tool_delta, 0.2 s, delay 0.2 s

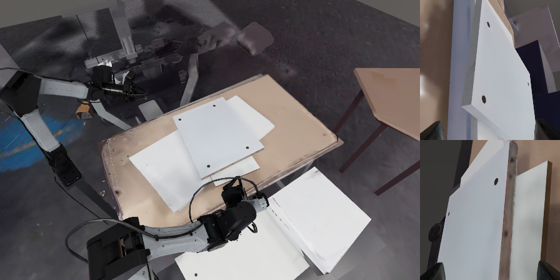R 98 700 334, 27 29 92, 35 86 -37, 53. L -316 693 792, 96 27 6, 27 -88 -38, 53. Camera 873, -1 80 60, 100 1 0

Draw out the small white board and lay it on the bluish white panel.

R486540547529477529499 L483478567471469475499
